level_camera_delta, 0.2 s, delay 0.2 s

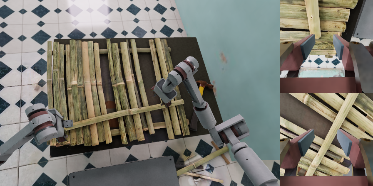R 227 764 277, 12 98 13, 66 2 -75, 49. L -190 799 118, 1 100 -2, 26 -2 -96, 40. Camera 873, 16 92 36, 98 -17 0

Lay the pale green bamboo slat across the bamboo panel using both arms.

R612501537503472497501 L503503465495502502501
